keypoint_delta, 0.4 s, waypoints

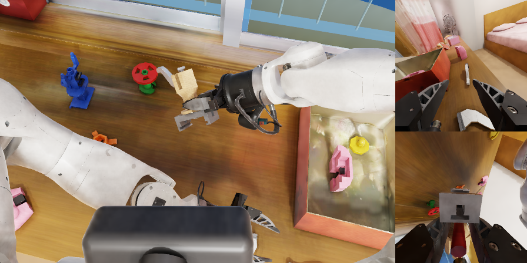R -17 653 443, -84 53 12, -45 -55 -70, 30. L 135 756 164, 89 40 -24, -35 25 -90, 54. Camera 854, -1 87 49, 100 1 0

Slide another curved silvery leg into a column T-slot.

R500500500486483479514516521 L519515497496495485501502495
